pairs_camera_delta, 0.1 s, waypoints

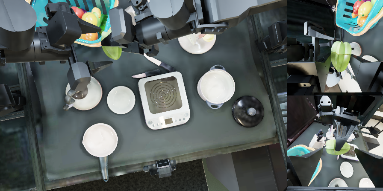R -98 -115 459, 80 -15 58, 33 92 -21, 86. L -78 -122 473, -90 16 41, 41 0 91, 40. Camera 702, 0 -7 -100

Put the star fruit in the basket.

R: position x=+12 y=-3 z=+8 rotation rx=-0.5 ry=+0.0 rz=-0.2 grip=-1 | L: position x=-12 y=+3 z=-8 rotation rx=+0.0 ry=+0.0 rz=+0.2 grip=-5
